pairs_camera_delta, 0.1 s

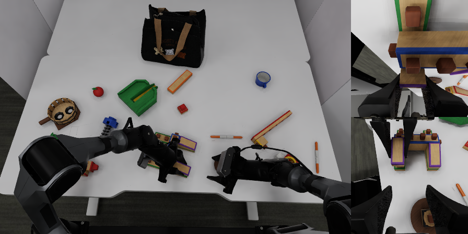R 124 166 782, -67 12 73, 30 -86 42, 59. L 18 170 804, 54 52 65, 32 -85 42, 31. Camera 848, 0 -45 -90

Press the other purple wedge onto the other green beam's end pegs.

R: position x=+0 y=+0 z=+0 grip=+1 | L: position x=-6 y=+3 z=+9 rotation rx=-1.7 ry=-1.8 rz=-1.5 grip=-31
